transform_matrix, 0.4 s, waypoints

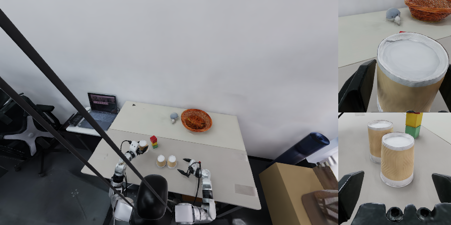R 290 -145 72, 45 85 -26, 88 -47 -1, 81. L 394 128 140, 83 -50 -25, -52 -85 -1, 61. Camera -91 -56 980, 70 2 -72, 5 -100 2
right matrix: 0.131 0.884 0.448 0.290 0.227 -0.467 0.855 -0.145 0.965 -0.010 -0.262 0.072; gripper: 0.081
left matrix: 0.214 -0.520 0.827 0.394 -0.137 -0.854 -0.502 0.128 0.967 -0.006 -0.254 0.140; gripper: 0.061

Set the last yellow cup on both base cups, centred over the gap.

right matrix: 0.129 0.884 0.449 0.290 0.227 -0.467 0.855 -0.145 0.965 -0.008 -0.261 0.072; gripper: 0.082
left matrix: 0.167 -0.783 0.599 0.342 -0.206 -0.622 -0.756 -0.010 0.964 0.003 -0.265 0.178; gripper: 0.058
